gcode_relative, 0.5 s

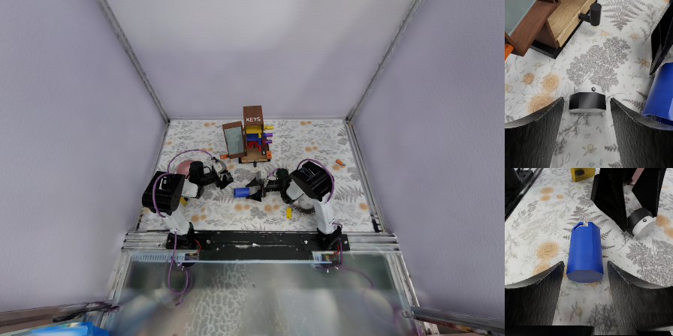R 239 43 33, -5 99 -9, 100 5 -2, 62. L 326 145 35, 50 -81 -31, -85 -52 -2, 63. Camera -173 -1 957, 51 2 -86, 1 -100 -2

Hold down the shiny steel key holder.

T1 G91 G1 X0.9 Y1.6 Z-0.2 A-0.1 B-0.5 C-0.1 S63.0
T2 G91 G1 X-0.4 Y0.1 Z0.7 A0.1 B0.2 C-0.2 S63.5
